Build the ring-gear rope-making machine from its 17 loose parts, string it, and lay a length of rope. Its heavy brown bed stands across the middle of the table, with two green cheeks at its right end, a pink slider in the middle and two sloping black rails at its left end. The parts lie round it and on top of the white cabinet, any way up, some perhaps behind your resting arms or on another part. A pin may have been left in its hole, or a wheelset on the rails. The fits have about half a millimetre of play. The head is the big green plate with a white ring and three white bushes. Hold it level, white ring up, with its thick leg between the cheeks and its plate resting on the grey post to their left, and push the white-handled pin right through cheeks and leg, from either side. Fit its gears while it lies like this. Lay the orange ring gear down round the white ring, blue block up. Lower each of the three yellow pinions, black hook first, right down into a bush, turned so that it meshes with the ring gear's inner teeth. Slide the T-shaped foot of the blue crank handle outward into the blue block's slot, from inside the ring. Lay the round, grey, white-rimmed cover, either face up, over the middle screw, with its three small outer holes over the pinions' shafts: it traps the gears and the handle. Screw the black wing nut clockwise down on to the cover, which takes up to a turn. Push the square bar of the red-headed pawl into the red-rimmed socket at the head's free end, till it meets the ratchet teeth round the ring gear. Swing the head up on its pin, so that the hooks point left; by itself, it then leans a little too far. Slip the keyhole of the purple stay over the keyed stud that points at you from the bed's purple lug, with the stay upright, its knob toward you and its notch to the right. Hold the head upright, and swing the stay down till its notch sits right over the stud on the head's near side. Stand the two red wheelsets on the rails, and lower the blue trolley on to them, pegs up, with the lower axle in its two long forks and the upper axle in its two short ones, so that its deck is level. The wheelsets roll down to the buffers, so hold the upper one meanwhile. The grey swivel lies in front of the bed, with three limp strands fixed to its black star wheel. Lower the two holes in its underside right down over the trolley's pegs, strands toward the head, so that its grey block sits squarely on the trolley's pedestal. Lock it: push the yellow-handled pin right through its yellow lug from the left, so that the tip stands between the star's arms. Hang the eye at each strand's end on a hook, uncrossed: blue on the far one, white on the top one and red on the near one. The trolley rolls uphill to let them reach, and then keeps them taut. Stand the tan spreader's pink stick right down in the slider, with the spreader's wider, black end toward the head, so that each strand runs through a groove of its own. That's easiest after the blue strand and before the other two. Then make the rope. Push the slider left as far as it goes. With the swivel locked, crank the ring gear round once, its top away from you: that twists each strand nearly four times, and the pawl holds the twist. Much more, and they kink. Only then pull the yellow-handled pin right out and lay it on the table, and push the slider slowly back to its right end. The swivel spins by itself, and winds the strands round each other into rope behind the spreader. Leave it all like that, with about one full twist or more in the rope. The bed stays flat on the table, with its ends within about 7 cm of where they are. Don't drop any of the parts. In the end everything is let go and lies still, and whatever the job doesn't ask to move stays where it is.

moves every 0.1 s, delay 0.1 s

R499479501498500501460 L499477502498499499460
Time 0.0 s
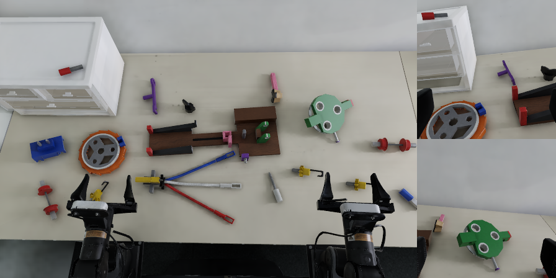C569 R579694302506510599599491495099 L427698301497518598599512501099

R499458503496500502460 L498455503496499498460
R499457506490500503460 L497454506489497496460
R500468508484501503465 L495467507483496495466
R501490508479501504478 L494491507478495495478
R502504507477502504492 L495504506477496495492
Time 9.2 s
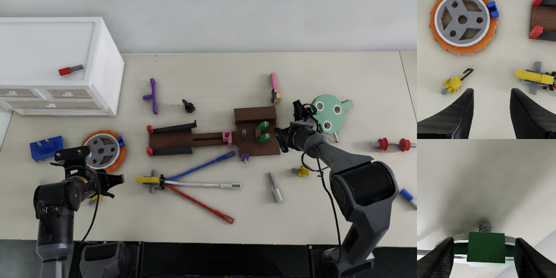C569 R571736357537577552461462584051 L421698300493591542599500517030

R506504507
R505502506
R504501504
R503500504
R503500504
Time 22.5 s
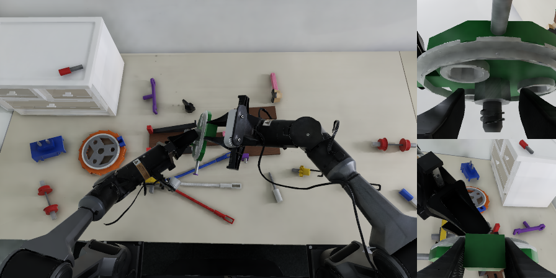C569 R492672321414546522516483597030 L483685324579508561475595519045

L500500500500500500460
L499500500500500500470
L499500500500500500471
L499500500500500500471
L499500500500500500471
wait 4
R500500500501500500514
R500500500501499500514
R500500499500499500512
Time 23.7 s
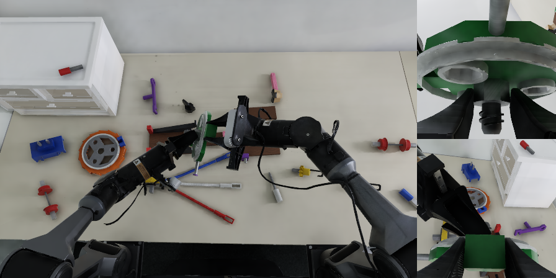C569 R492671320413545522516484597036 L483686324579510560474595518030

R502504500 L501494500
R503507501 L501490501502500497490
R503507501 L501491501502500497490
R503507501 L501491501502500498490
R502506500 L501491500502500498490
R502506501 L500493500
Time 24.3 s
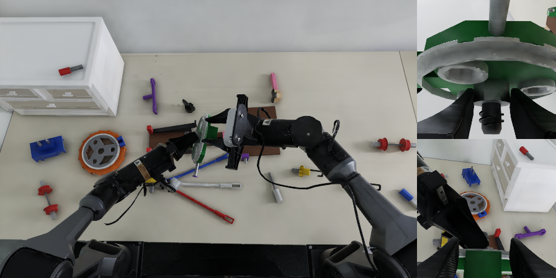C569 R491670320413544521516483597042 L483687324579511560473595517030

R502505501 L500494500
R501504501 L500496500
R501502501
hold
hold
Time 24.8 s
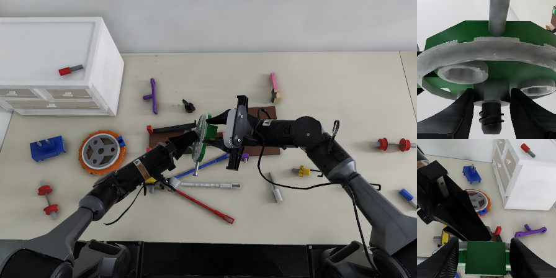C569 R492671320413545521515483597042 L483686324579510561474595519030

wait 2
R510495497500501500495
R521489494500501501495
R527490495495506500500
R527493496491510500500
R524500499486515499500 L506510511498499507490
R521505501484517498500 L511519521497498514490
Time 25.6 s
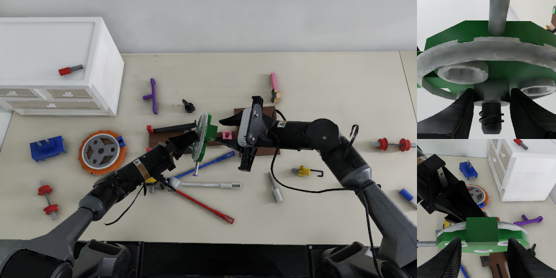C569 R500669319415547525522489597038 L483686325579510561474595519030

R514504502489513499500 L510521520496498514490
R513509503489513498500 L510528523495497518490
R515515504488515497500 L512532525495496521490
R517523504485518495500 L514535527495496524490
R518529502485519494500 L514537527496496526490
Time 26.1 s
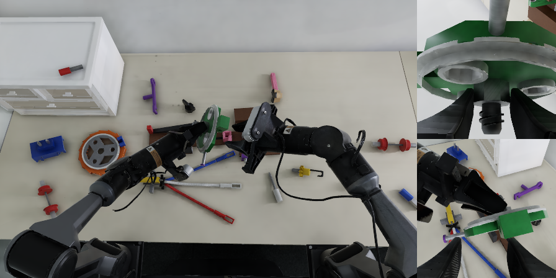C569 R506675319423557529539507592038 L488692334574527562455588514030

R517534500486518494500 L512535526496496525490
R516536498487517493500 L511532524497496525490
R511524498491512495500 L506524517498497519490
R511523498492512495500 L505522514499497519490
R512527497492512495500 L506522514499497520490
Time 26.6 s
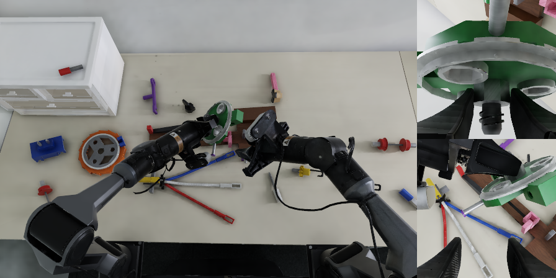C569 R514690318437572531560519578038 L494702343560549564433573507030

R511525496493511495500 L505520513499498519490
R513527495494511494500 L504520512499497519490
R514529494494512494500 L504519511500497520490
R513528494494511494500 L503518510500497520490
R514529493494511493500 L502516509500497520490
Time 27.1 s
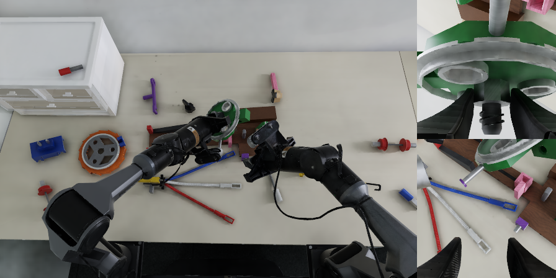C569 R520703314450582529573522565038 L498708348546560565419558504030

R515530492495511493500 L502516508500497520490
R516532491495511492500 L502516507500496520490
R518533490496511492500 L501514505500496520490
R518533489496511492500 L501513504501496521490
R519534488496511491500 L500511503501496521490
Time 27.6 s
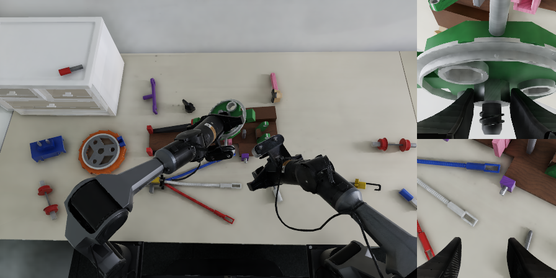C569 R528717308465590526584518551038 L502712351531568566409541500030

R513524492498508494500 L497509502501497517490
R513523492499507494500 L496507501502498518490
R515526490499507494500 L496506500502497519490
R518529487498508493500 L497506500502496520490
R514523490499506494500 L495505499502497518490
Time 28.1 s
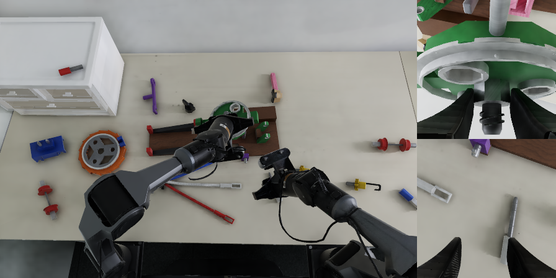C569 R537728303479594525591510539038 L505715351516572567404526495030

R511518491500505495500 L494504499502498516490
R509515492501504496500 L492503499503498516490
R509515492501503497500 L492502499503498515490
R507513493500503498500 L492501499503498514490
R504510495500502499500 L491500499503498513490
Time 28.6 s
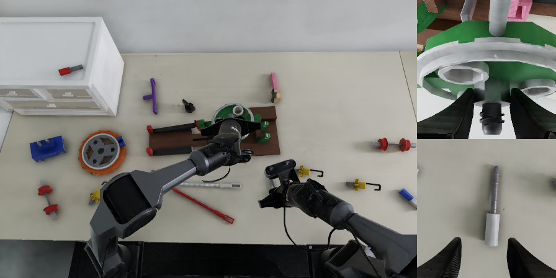C569 R543736298489596524595503532038 L508716350507573568401516493030

R502508496501501499500 L490500500503498513490
R501507497501501499500 L490499501503499512490
R501507497 L490499501503499512490
R502507497500501499500 L490499501503499512490
R501507497 L490499501502499512490
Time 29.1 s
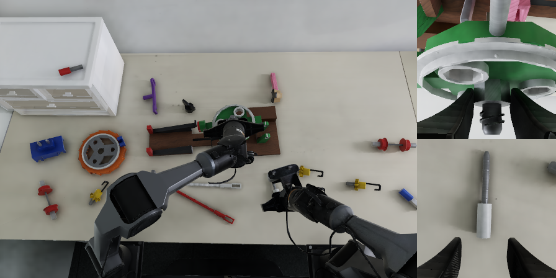C569 R546738296492597524596500529038 L509717349502573568401511491030

R500506498 L489499501502499511490
R498504499 L489498502502499510490
R497502500 L488499501502499509490
R496501501 L488499501502500509490
R496501501 L490500501502500508490
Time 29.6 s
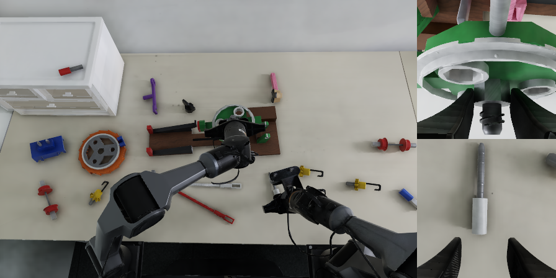C569 R547740295493597524596500529038 L508716349499573568401507491030

R496501501 L493500501502500506490
R497501501 L496501500501500503490
R498500500 L498501500
hold
hold
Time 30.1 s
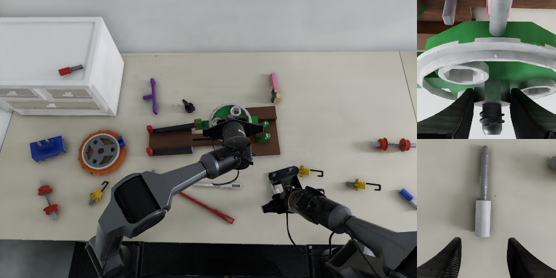C569 R546740295492597524596500529038 L506716349495571570400501491030

hold
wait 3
R498507502499501496500
R497513504498501494500
R495515506497501493500
R494507508499501496500
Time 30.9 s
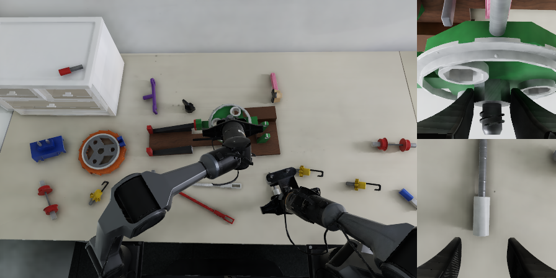C569 R547743294498598522596496529038 L506717349494572570400501491030

R494505508
R496505506
R496506506
R496507506
R497505505
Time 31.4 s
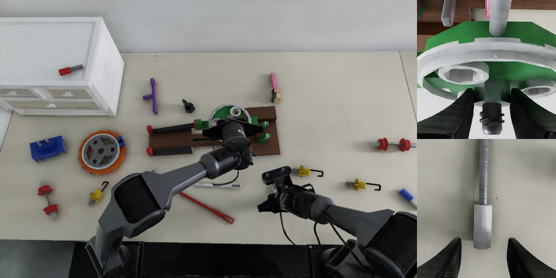C569 R546747296501598521596493529038 L506717349494572570400501491030

R498505504
R499506503
R499505503
R500503502
hold
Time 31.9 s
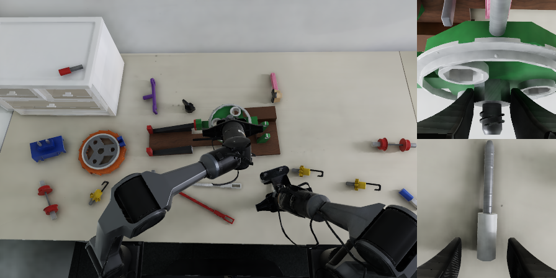C569 R545749297500598521595494529038 L506717349494572570400501491030

hold
hold
hold
R501500501500500500461
R501500500500500500461
R501500500500500500477
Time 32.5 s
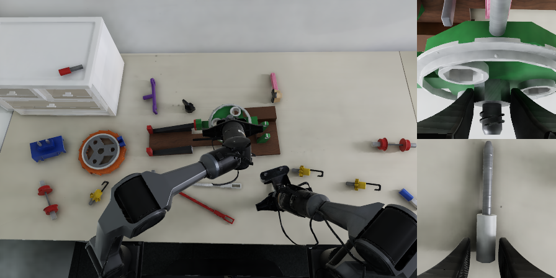C569 R545749297500598521596494529019 L506717349494572570400501491030

R500500500500500500485
R500500500500500500485
R500500500500500500485
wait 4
R501488501
R501476501
R500466505499502505490
R499461510498504511490
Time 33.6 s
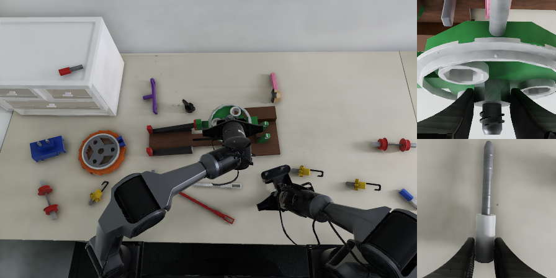C569 R546746297500598521595494529015 L506717349494572570400501491030

R498468511496505517490
R498476510494506520490
R494486507493506520490 L515503500
R491490505492505520490 L530505501
R490492504494503516490 L530506501
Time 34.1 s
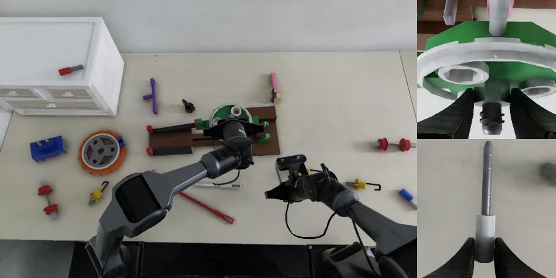C569 R547738300481597513597516519015 L508716350495571570400501491030

R488493506495503517490 L532510496
R486493508495504519490 L532513494
R484490514497505523490 L524520494
R483488519499506524490 L514525492
R485485526504507524490 L505520494
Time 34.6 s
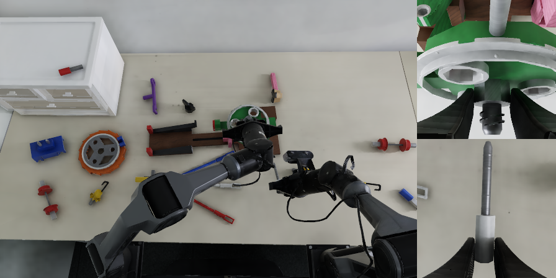C569 R544737302459591508591541509015 L520721349496571570400501492030

R488482531507508523490 L502512497
R493480537511509522490 L502505498
R497479539512509521490 L502503499
R502478540514510518490 L502502499
R505479537514509514490 L502503498
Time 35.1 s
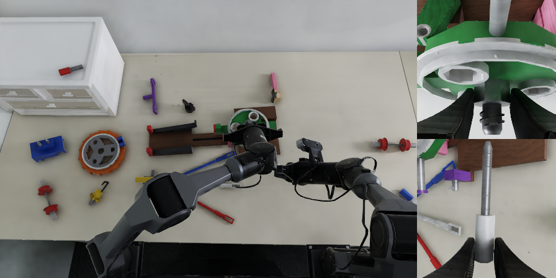C569 R542732314438575523577564502015 L521724349494571570400501491030

R505480533513508511490 L502502498
R505483527511506509490 L501502499
R505484523510505507490 L501501500
R504485520509504506490
R503486517508503505490
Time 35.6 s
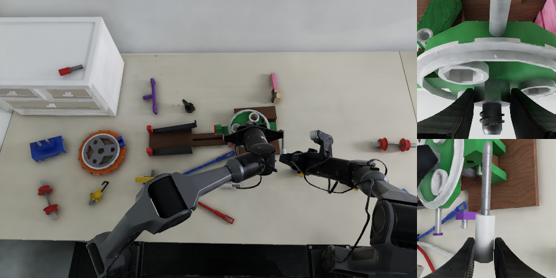C569 R546729324434564539570571502015 L521725348494572570400500491030

R502487515507503504490
R502488514507502504490
R502488514507502504490
R501488514507502504490
R500488512506502504490
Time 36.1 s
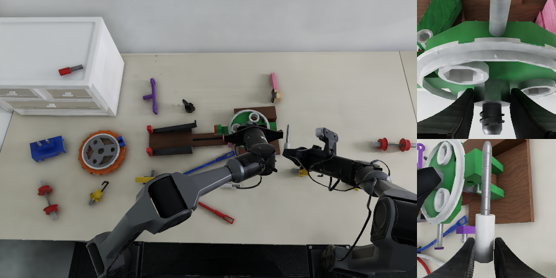C569 R549728328435561546569572503015 L521725348494572570400500491030

R499489510505501504490
R498490508504500503490
R497491506504499503490
R497490506504499503490
R497490506504499503490
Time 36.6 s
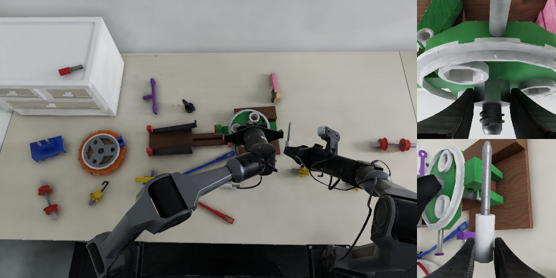C569 R549727329435559548568573503015 L521725348494571570400501491030

R497490506503499503490
R497492505503500502490
R498495504
R499497502
hold
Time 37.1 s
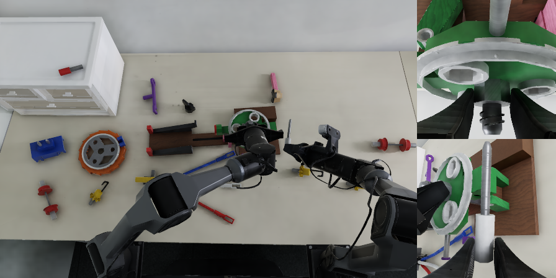C569 R549725331434556550567574504015 L521725348494571570400501491030

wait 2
L499501502
L499502504
L499502504
L499501503
L499501502
hold
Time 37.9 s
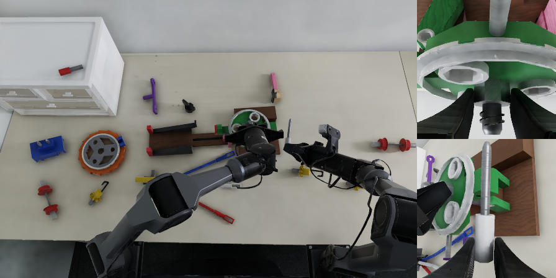C569 R549725331434556550566575505015 L521725349494571570400501491030

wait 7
L500501501
L500501502
L500501502
hold
hold
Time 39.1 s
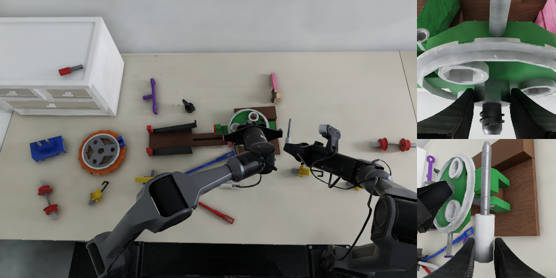C569 R549725331434556550567575505015 L521726349494572570400500491030

L501498501
L501498501
hold
hold
hold
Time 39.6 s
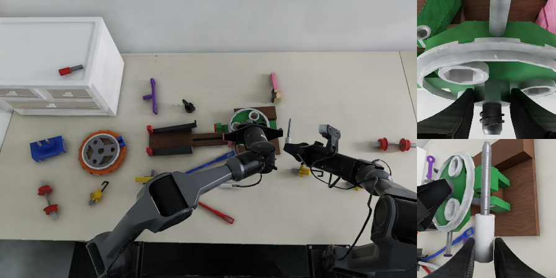C569 R549725331434556550567575505015 L521725350494571570400500491030

hold
L500503499
L500504498
L500506498
L500507498
L499508499
L498508499
L498507499
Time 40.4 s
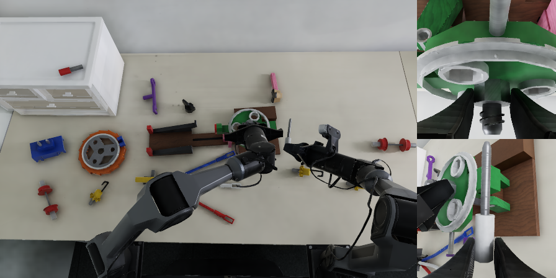C569 R549725331434556550567575505015 L521726350495571570400501491030

L499507498
L499507498
L499507498
L499507499
L499507499
L499506499
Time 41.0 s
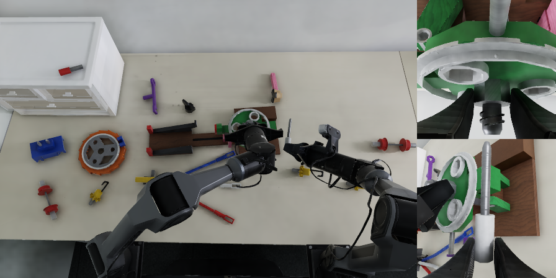C569 R549725331434556550567575505015 L521726350494571570400501491030

L499506499
L499506499
L499505499
L499505499
L499505499
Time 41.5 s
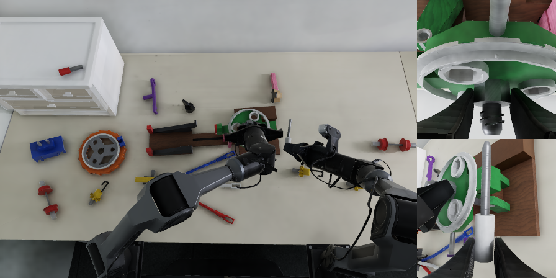C569 R549725331434556550567575505015 L521726350495571570400501491030

L499504499
L499504500
hold
L500489500
L500490500
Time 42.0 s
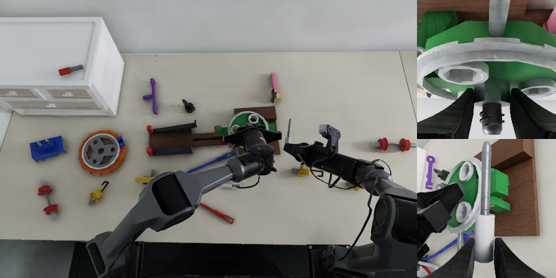C569 R549725331434556550567575505015 L521730350494572569400500493030

L500490500
L500491500
L501491501
L502492501
L502494501
L502495501
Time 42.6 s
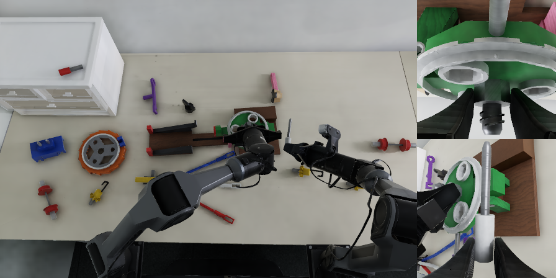C569 R549725331434556550567575505015 L521729349494572569400500491030

L501497501
L501498501
hold
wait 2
R494506491496495499490 L500502500
R489511481492491499490 L500503500
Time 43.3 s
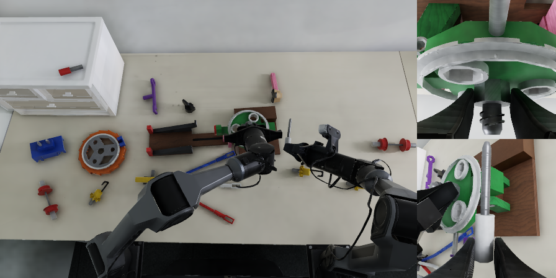C569 R549725331434556550566575505015 L521728349494572569400500491030

R485515474489488499490 L500504500
R483517470487486499490 L501506500
R487513479490490500490 L501506500
R487513481491491500490 L500507500
R488513483491492500490 L500508500
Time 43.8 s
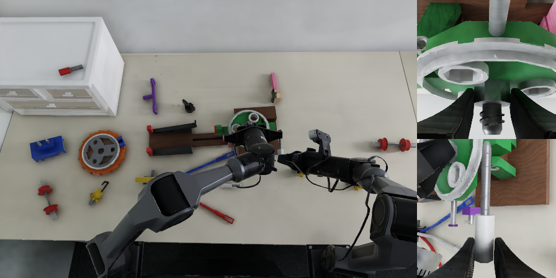C569 R544729322429563533568573506015 L521728349494572570400501491030

R488513484492493501490 L500509500
R490514489494495501490 L500509500
R491513495496497501490 L500509500
R492513498497498501490 L500508501
R495509500 L500508501
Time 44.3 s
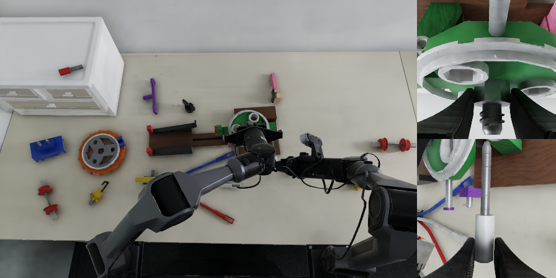C569 R540733318427565523567574505015 L521728349494571570400501491030

R497509502 L500508500
R497510503 L500508500
R496511503 L499507499
R496512504 L499505499
R498510503 L498502499
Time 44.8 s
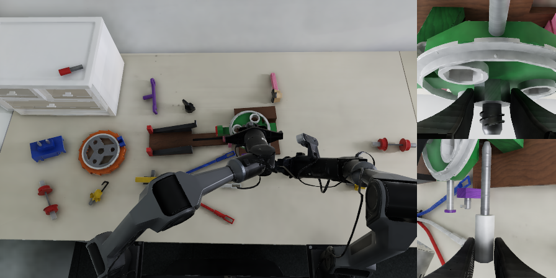C569 R538735319427564522567574505015 L522729349495571570400501492030

R499507502
R500505500
R500505500
R500505500
R500505500
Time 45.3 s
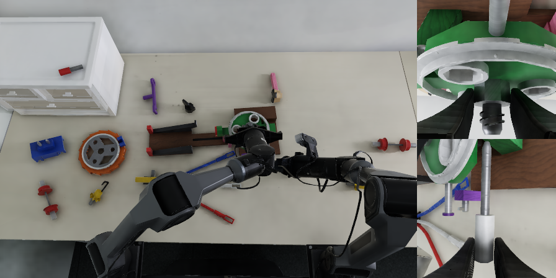C569 R538737320427564522567574505015 L522730349495571570400501492030

R500504500
R500502500
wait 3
R499500502 L500500500
R499499504 L499501500
R499499505 L499500500
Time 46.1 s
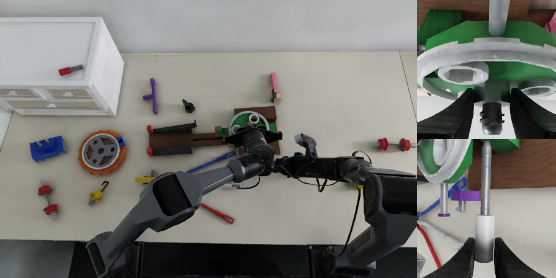C569 R538738320427565522567574505015 L521730349495571570400501492030

R499499505 L500500500
R500500505
R500500505
R500500505
R500501504
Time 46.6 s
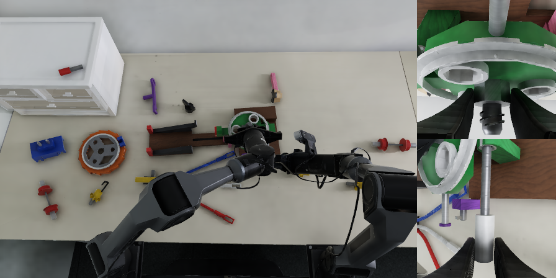C569 R538737323427564523567574505015 L521730349494571570400501492030

hold
hold
hold
R500500498
hold
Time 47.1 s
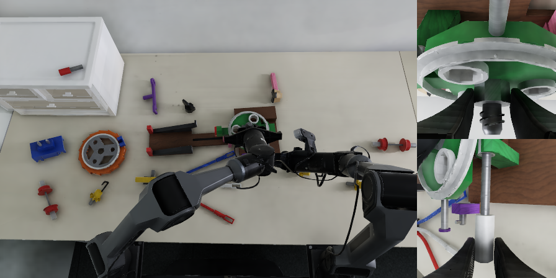C569 R538737324427564523567574504015 L521730349494571570400501492030

hold
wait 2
R500500501
R500500503
R499500505
R499500506501499500490
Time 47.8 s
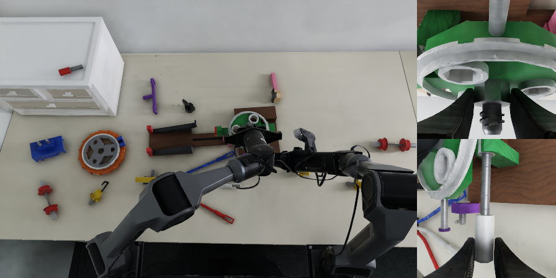C569 R538737324427565522567574504015 L521730349494571570400501492030

R499500506
R500500506
R500500506
R499500506500500499490
R499500505
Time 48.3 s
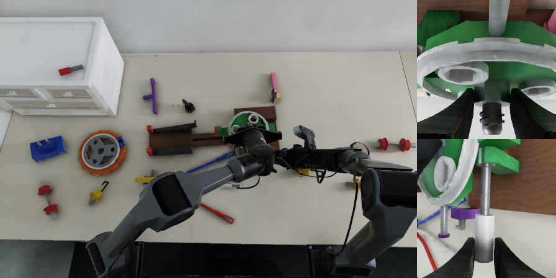C569 R538737326427565522567574506015 L521730349494571570400500492030

R499500504
R499500504
R500500503
R500500503
hold
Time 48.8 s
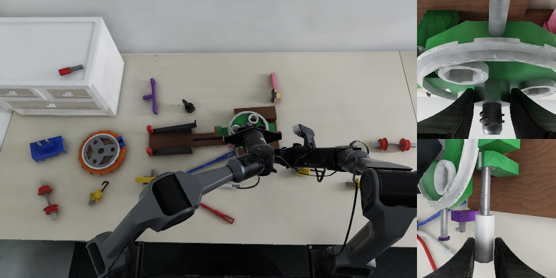C569 R538737327428565522568573505015 L521730350494571570400500492030

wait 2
R500500503
R499500506
R499500508
R499500509
R499500506
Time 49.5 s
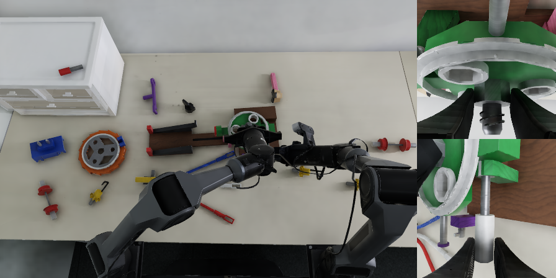C569 R537737329428565522568573506015 L521730350494571570400500492030

R500500502
R500500500
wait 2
L500500500500501500514
L500500500500501500512
L500500500500500500510
